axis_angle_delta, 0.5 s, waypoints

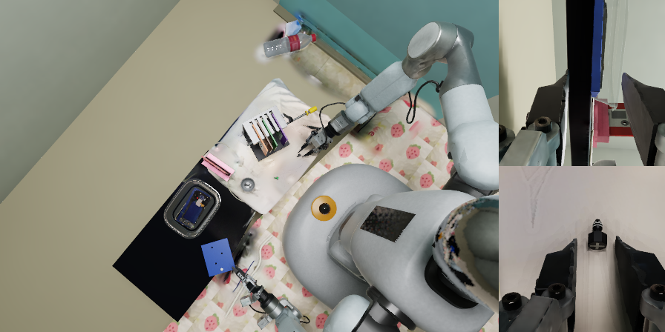R 295 -132 11, 19 74 -64, 97 -25 -1, 22. L 218 410 -2, 99 -9 -7, 7 -1 100, 30. Camera 347 147 1286, 7 -8 -99, -78 -63 0

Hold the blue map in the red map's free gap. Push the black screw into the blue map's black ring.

right position: 0.0 -0.1 0.0; rotation: -0.60 -0.32 0.73 0.8; gripper: 2.3
left position: 1.5 -0.3 0.0; rotation: -0.52 -0.84 -0.13 0.3
